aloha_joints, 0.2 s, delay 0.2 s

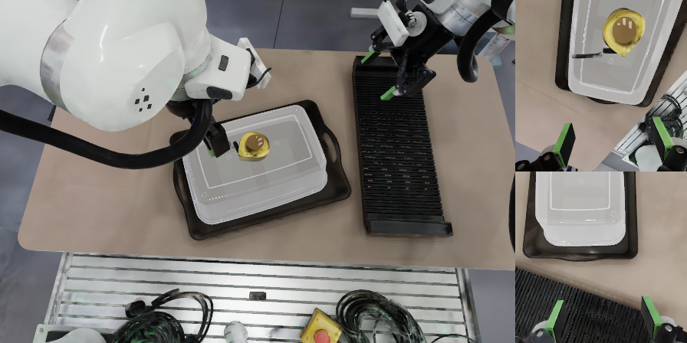R joints 12 16 -6 -97 31 104 -115, 594 -222 326, -16 46 -87, 92 38 3, 88. L joints 16 -13 -47 -116 -9 107 25, 420 112 387, 0 0 -100, -77 -64 0, 88. Camera 153 2 906, 36 2 -93, 5 -100 0
[0.273, -0.231, -0.819, -2.022, -0.165, 1.868, 0.428, 1.00, 0.209, 0.271, -0.097, -1.693, 0.533, 1.822, -1.999, 1.00]

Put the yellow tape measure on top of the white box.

done
